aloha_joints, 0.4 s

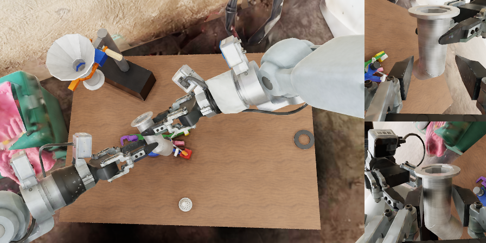R joints 20 44 -107 86 94 0 -56, 311 -53 300, -27 89 -38, 69 -9 -71, 34. L joints 45 -35 56 -117 -86 -20 -6, 281 -51 291, 52 -78 -35, -30 -55 78, 50. Camera 147 -199 967, 26 11 -96, 3 -99 -11
[0.783, -0.608, 0.976, -2.045, -1.498, -0.347, -0.104, 0.50, 0.342, 0.763, -1.871, 1.500, 1.637, 0.009, -0.980, 0.33]

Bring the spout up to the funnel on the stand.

[0.774, -0.649, 0.973, -2.017, -1.500, -0.338, -0.123, 0.50, 0.342, 0.763, -1.871, 1.500, 1.637, 0.008, -0.980, 0.20]
